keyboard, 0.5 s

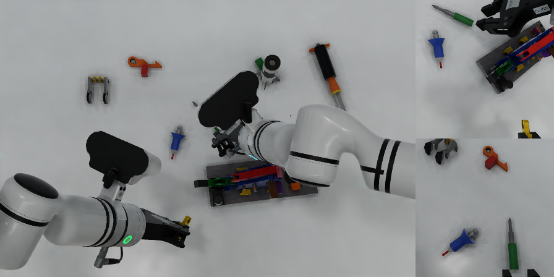R 32 880 230, -28 91 31, 74 0 67, 23. L -44 818 57, 43 90 2, 82 -38 -43, 6. Camera 929, 0 97 24, 100 0 0

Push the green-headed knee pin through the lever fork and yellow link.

R> a11 f26 w13 x5 L> x6
